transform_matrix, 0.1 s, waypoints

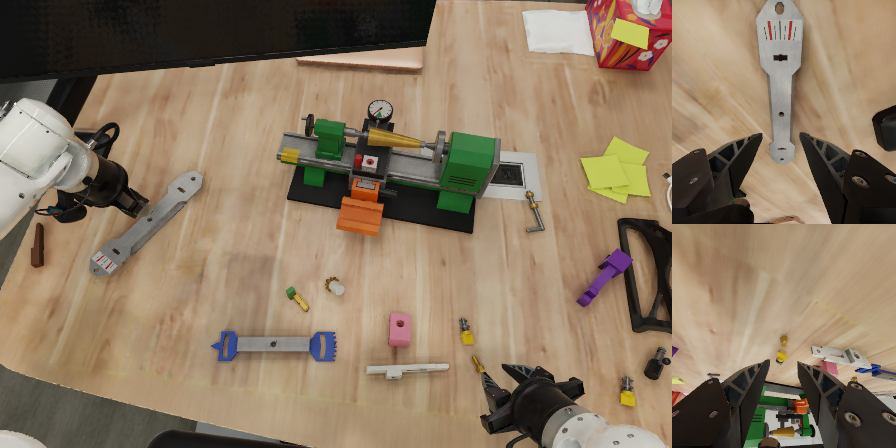R 247 -242 70, 55 28 -79, -46 89 -1, 34. L 464 396 78, 23 -13 -96, 50 87 0, 48. Camera 81 -15 802, 47 6 -88, 13 -99 0
right matrix: -0.696 -0.463 0.549 0.247 -0.371 0.886 0.277 -0.242 -0.615 -0.011 -0.789 0.070; gripper: 0.034
left matrix: -0.836 0.496 0.234 0.464 0.478 0.868 -0.133 0.396 -0.269 0.001 -0.963 0.078; gripper: 0.048

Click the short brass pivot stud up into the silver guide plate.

right matrix: -0.696 -0.467 0.545 0.248 -0.376 0.884 0.277 -0.241 -0.612 -0.013 -0.791 0.060
left matrix: -0.837 0.494 0.234 0.464 0.476 0.869 -0.130 0.396 -0.268 0.002 -0.964 0.078; gripper: 0.047
